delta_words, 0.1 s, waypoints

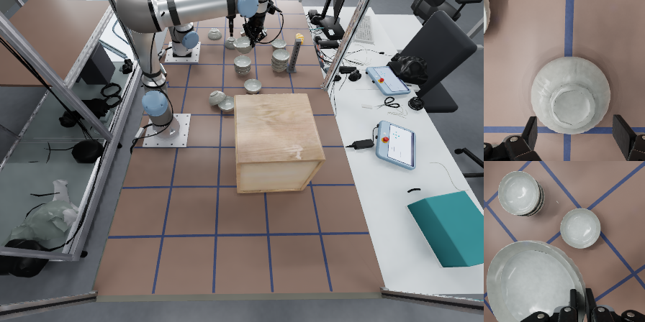R 65 634 1033, -8 99 10, 79 12 -60, 11. L -65 903 1608, 0 100 0, 3 0 -100, 74. Camera 997, 1 88 48, 100 -2 0

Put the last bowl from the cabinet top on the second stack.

R left 27 down 48 away 107 tipaway 4 cw 23 tipleft 2 close 11 L up 1 tipaway 0 open 1
